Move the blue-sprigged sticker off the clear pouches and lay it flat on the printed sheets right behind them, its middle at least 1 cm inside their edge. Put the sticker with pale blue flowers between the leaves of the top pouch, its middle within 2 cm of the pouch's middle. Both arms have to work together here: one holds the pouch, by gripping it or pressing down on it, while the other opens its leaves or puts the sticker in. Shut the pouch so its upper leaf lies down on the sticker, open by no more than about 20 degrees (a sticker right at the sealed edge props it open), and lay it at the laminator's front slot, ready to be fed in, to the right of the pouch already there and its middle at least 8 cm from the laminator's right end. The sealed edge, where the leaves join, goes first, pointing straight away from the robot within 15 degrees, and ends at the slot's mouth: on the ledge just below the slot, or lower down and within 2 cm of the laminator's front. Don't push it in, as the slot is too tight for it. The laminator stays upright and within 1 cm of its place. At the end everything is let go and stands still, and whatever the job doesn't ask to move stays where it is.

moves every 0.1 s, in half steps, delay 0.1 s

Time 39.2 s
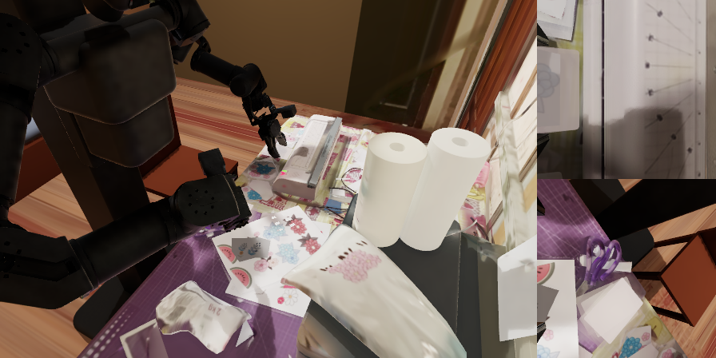C540 R468651393476582552591500542089e413587316 L512686512542589485465500406077e423592539

L498504500500500502505
hold
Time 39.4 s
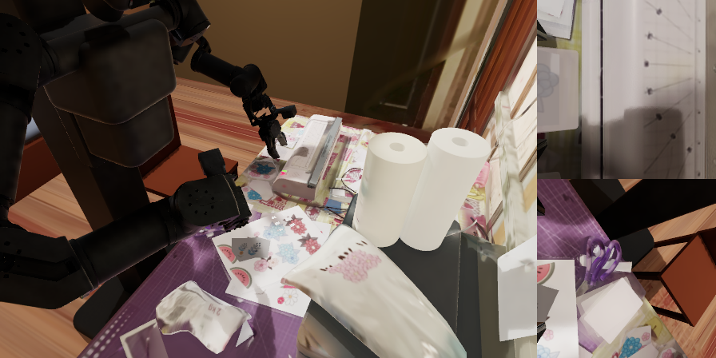C540 R468651393476582552591500542089e413587316 L512687512542589485465500406083e423592539

hold
hold
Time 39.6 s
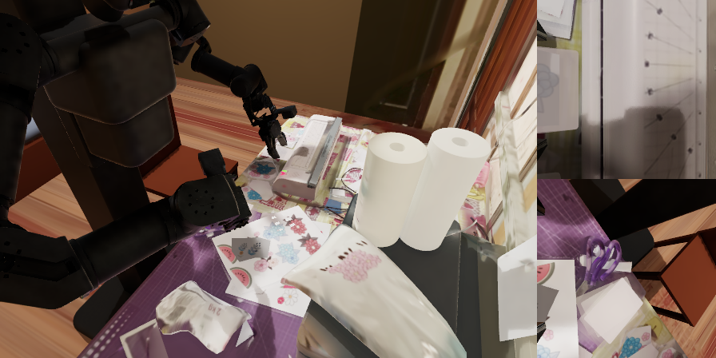C540 R468651393476582552591500542089e413587316 L512687512542589485465500406083e423592539

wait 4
L494476502
L488452504
